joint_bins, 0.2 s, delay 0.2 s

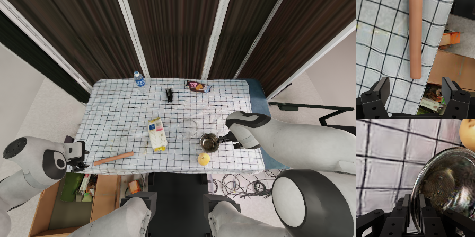R joints -3 13 -5 -146 45 141 78, 405 -249 48, -7 44 -89, -14 88 45, 9. L joints 26 -19 21 -161 11 143 65, 257 508 157, 1 -1 -100, -95 -30 -1, 60. Camera 192 0 874, 41 3 -91, 4 -100 -2

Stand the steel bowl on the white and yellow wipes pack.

128 128 128 128 129 128 127 0 128 128 128 128 128 128 128 179
